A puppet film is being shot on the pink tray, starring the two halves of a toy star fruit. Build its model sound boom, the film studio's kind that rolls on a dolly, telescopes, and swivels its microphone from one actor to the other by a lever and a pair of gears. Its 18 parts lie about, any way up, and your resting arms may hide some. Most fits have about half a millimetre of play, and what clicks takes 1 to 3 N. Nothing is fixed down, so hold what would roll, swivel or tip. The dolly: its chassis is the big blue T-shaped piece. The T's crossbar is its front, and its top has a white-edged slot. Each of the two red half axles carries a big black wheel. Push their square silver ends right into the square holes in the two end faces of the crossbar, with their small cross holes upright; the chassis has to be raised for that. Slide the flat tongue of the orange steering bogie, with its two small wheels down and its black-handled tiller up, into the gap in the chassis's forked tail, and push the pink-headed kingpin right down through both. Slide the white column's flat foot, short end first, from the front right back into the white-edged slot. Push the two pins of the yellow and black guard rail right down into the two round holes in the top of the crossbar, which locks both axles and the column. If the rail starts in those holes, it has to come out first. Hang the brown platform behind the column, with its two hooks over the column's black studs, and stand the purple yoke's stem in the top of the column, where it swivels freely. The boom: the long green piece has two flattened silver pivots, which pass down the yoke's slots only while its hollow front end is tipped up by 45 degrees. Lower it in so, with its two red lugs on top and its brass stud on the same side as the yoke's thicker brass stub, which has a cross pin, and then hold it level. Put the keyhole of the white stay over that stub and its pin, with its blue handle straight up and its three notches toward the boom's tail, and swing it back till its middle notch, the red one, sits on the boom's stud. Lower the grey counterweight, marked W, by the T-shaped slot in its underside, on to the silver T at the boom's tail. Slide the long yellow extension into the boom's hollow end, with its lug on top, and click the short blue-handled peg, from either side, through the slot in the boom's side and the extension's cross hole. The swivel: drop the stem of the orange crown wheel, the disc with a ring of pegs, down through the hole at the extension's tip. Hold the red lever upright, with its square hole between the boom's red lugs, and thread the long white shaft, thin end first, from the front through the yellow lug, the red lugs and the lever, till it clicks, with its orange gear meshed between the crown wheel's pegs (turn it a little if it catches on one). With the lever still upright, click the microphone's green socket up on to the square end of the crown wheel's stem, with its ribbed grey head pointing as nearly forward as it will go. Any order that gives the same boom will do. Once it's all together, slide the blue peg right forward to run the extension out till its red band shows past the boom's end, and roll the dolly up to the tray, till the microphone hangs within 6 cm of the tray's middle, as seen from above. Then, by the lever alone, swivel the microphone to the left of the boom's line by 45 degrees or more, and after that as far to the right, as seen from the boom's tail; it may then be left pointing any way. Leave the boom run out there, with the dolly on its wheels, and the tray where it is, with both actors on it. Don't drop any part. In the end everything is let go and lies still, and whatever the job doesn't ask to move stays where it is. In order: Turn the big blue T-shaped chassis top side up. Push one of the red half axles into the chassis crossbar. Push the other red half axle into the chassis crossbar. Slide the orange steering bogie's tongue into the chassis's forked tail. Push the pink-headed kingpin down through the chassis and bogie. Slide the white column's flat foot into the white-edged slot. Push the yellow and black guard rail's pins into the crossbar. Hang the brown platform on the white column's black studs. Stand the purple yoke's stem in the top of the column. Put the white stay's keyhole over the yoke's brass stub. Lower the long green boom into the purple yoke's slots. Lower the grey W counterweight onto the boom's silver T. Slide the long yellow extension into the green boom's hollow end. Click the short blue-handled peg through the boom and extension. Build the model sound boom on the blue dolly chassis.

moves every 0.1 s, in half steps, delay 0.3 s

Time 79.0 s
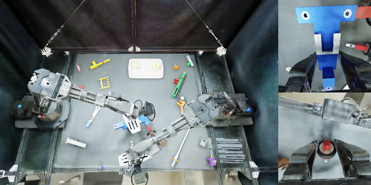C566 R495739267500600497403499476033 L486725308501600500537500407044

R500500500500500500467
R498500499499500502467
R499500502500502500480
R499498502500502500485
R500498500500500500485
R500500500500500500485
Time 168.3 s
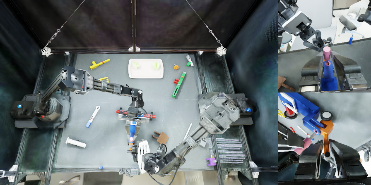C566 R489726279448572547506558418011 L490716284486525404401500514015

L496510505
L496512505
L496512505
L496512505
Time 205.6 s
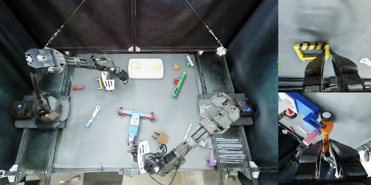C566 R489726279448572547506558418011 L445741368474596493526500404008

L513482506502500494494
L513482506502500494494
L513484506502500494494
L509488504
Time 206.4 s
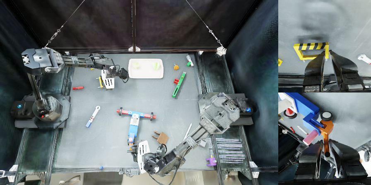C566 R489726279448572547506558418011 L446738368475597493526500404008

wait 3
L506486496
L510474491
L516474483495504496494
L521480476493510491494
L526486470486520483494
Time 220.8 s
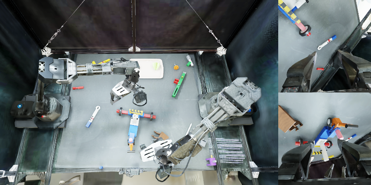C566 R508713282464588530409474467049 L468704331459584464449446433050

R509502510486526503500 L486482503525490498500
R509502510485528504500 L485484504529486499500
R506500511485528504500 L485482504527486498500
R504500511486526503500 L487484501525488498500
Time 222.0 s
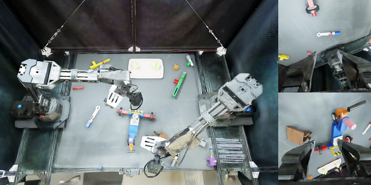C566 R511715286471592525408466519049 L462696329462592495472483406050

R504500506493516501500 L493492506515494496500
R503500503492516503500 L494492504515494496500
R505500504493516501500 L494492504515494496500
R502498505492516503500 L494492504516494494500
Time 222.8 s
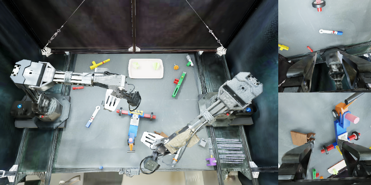C566 R512716287473593523413466536049 L460693328465594506480499402050

R501498503495508502500 L497498507508498497500
R501498503496504500500 L499498508
L499500508
R499496502 L499500508
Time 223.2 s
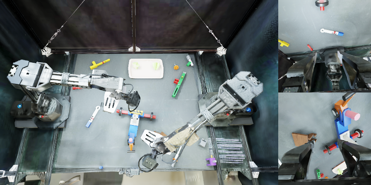C566 R512717288474594522416467543049 L459691327467594510484505401050

L499500506
L499500506
hold
hold
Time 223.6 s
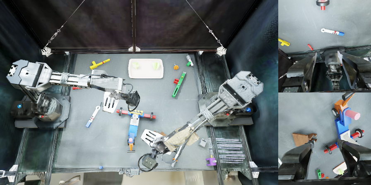C566 R513717288474594522416467544049 L459691328467594511484506402050

hold
R505504504496516500500 L496492494511492494500
R506508507490530502500 L492482488525486487500
R505504509490526502500 L495484487520490489500
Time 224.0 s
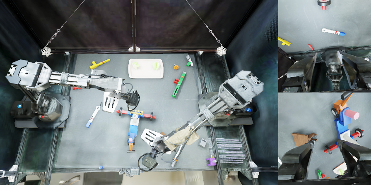C566 R512716288474594521417467545049 L459691328468594512484507402050

R504506506490528502500 L497484481523490488500
R507508505488534502500 L499484482527484483500
R505508504491526501500 L499488487522490485500
R504508506491526501500 L502490481522492485500
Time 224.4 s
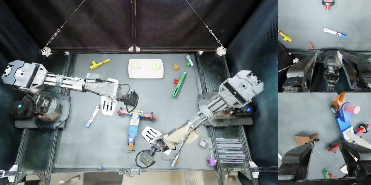C566 R513717289476595520423469556049 L458689326472594520490518402050

R506508507488532502500 L507492479526486481500
R504508506491526501500 L507492483520490485500
R504508506491526501500 L511496481521490483500
R507508505488532502500 L515496480525486478500
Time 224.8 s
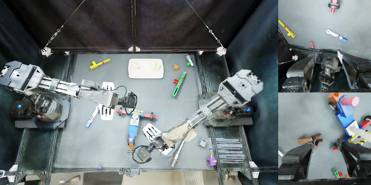C566 R514719290479596518436472572049 L458687323479592532502533406050

R505506504491526501500 L513498486521488483500
R504506506491528501500 L515502480521490483500
R506510507491534501500 L521506483524484480500
R505508504493526501500 L519508486520488485500
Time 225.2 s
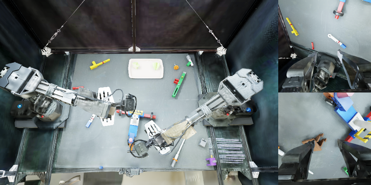C566 R515720291481597516451477584049 L459685320487590543514544411050

R504508506491528501500 L521512481521490483500
R507508505489534500500 L526510481523486477500
R504508506492526499500 L522510485519488482500
R504508506494528499500 L523510482519490480500
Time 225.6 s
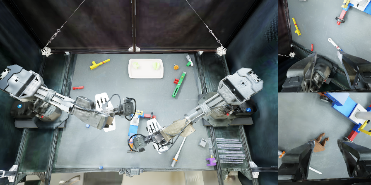C566 R516721292483598514467481592049 L461685317493585552526552418050

R505510504491534501500 L529508482521486472500
R504508506494526499500 L525508487516490479500
R504508506494528499500 L525508482517492477500
R506510507492534499500 L528508481521488472500
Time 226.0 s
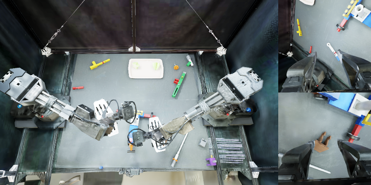C566 R517722293486598512485486598049 L464686314499579561540556427050

R505508504494526499500 L523508486516490479500
R504508506494528499500 L525508482517492477500
R506510507492534499500 L528508481518490469500
R505508504494524498500 L523506486515492476500
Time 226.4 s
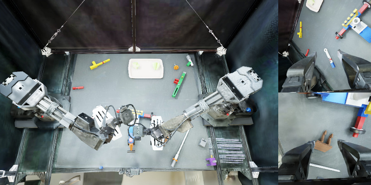C566 R518724294488599510503491600049 L467687311507573568553555436050

R504508506494526498500 L525508482516494474500
R506510507493534497500 L527508483516492468500
R504508506494526498500 L523508486513494475500
R503510508494528498500 L521508483513496475500
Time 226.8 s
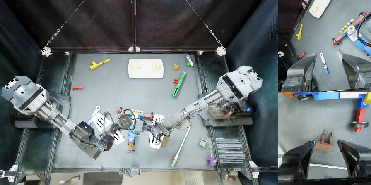C566 R519725295490599507519494598049 L470688309513566574564552443050

R506512507494536498500 L525510482516494468500
R505510504496526498500 L521510487513496475500
R506516507496516498500 L518512484512498477500
R509524510498510499500 L521510487513496475500
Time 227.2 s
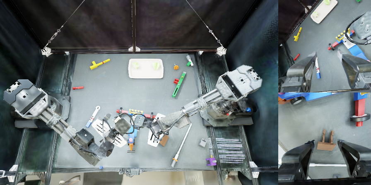C566 R520726296493600505539498592049 L474689306521558579576542450050

R508526512498510499500 L518512488513496475500
R503518508500506500500 L521512483513498471500
R503512503 L524512480513498464500
R502506501 L519510486511500474500
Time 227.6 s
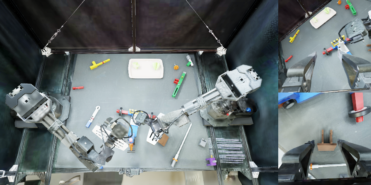C566 R521728297494600504548500588049 L477690304527550582583532454050

R502506501 L519510486512502472500
R502504501 L522512484512502466500
R500504500 L518512488510500476500
R500504500 L518512484509502474500
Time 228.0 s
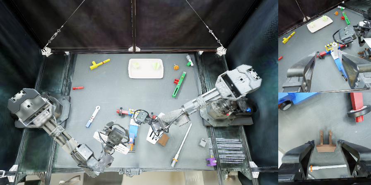C566 R521730298493600503551501586049 L480691300534541585588518456050

R503504499 L523510482508504466500
R503504499 L517510486508504475500
R502504501 L518510484507506475500
R502504501 L521512483507506468500
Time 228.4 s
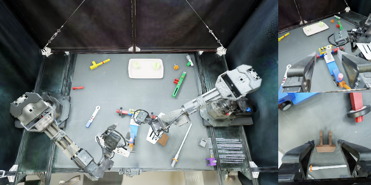C566 R521730298493600503551500586049 L483692298541530586590500457050

R502504501 L515510485507506475500
L516512483506506476500
L518512484505506474500
L518512484507506475500
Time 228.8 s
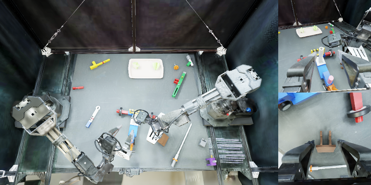C566 R521730298494600504551500586049 L486693295548521585588485455050

L517512486506508476500
L514512487505508478500
L515510485503508477500
L514510487503508482500
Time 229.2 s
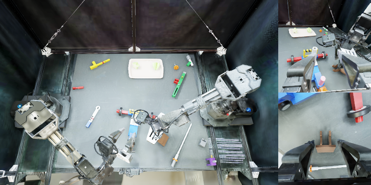C566 R521730298494600504551500586049 L489693293553512584583471452050

L512510488505506485500
L511512490504506486500
L511510490504506486500
L510508491503506488500
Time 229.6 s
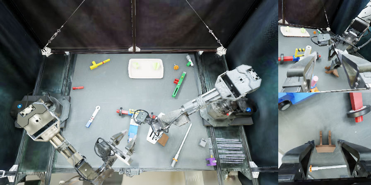C566 R521730298494600504551500586049 L491694290558505581576459449050

L508508491503506488500
L507510494504506491500
L508510492504504495500
L509510495
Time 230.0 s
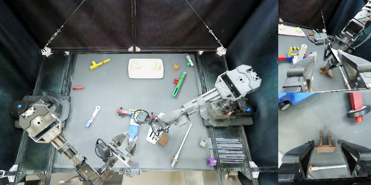C566 R521730298494600504551500586049 L494695289561500579569451447050

L511510494
L513506495
L515504496
L515504496
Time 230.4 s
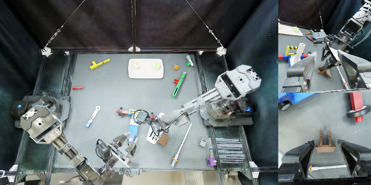C566 R521730298494600504551500586049 L494696288562498578566449445050

L516504498503500499500
L514504502
L512504503
L509502504
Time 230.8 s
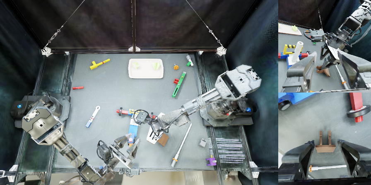C566 R521730298494600504551500586049 L496696287563498578566448445050

L508502506
L507502505
L505502504
L503500503
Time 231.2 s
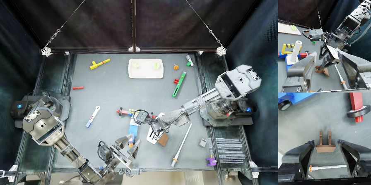C566 R521730298494600504551500586049 L497697286564497577565448445050

hold
hold
hold
hold
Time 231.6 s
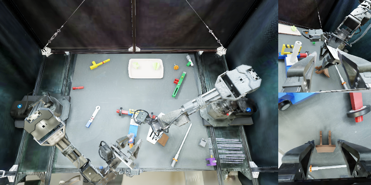C566 R521730298494600504551500586049 L497697287563497578565449445050

R498510499
R497518501
R497524501
R497524501
R499522502
R499520502
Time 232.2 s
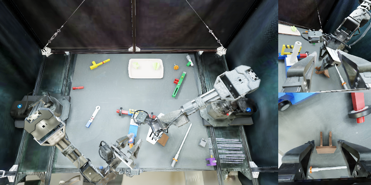C566 R521732298494600504551500586049 L498697287563496578566449445050

R501520503
R499516502
R501516503499500497500
R500512504
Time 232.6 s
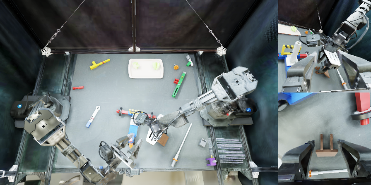C566 R520735298494600504550500586049 L498697287563496578566449445050

R498510504
R497510503
R497510503
R498512504
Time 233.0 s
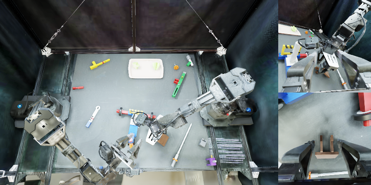C566 R521738298495600503551500586049 L498697287563496578566449445050

R500512504
R500512504
R500512504
R500512504
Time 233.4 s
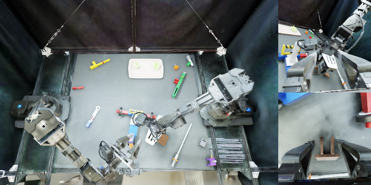C566 R520740298495600503551500586049 L498697287563496578566449445050

R498512504
R500512504
R500508504
R502504505
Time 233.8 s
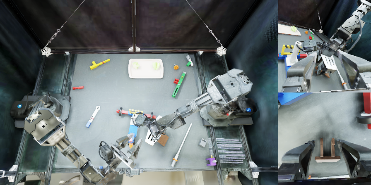C566 R520741298495600503551500586049 L498697287563496578566449445050

R500502504
R500502504
R498500504
R500502504
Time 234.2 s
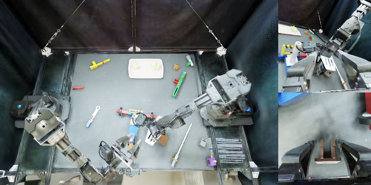C566 R520742298495600503551500586049 L498697287563496578566449445050

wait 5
R500500500500500500460
R500500500500500500460
R500500500500500500464
R500500500500500500469
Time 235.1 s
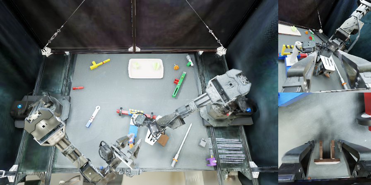C566 R520743298495600503551500586043 L498697287563496578566449445050

R500498500500500500469
R500500500500500500469
R500488500
R500476500
